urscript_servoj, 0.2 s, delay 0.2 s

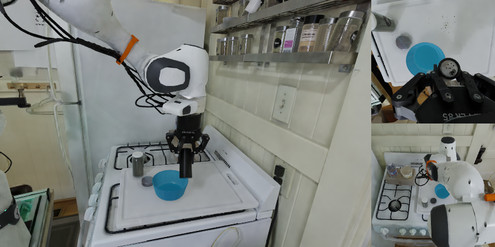R joints -5 1 -3 -128 0 128 103, 520 -64 187, -1 2 -100, 93 -37 -2, 39. Camera 246 -548 498, 46 83 -32, 88 -46 6
servoj([-0.0792, 0.0231, -0.0480, -2.2360, 0.0084, 2.2410, 1.8057])
rq_move(142)

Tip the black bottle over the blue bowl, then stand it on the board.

servoj([0.0021, 0.0562, 0.0503, -2.1954, -0.4505, 1.9610, 2.2992])
rq_move(255)
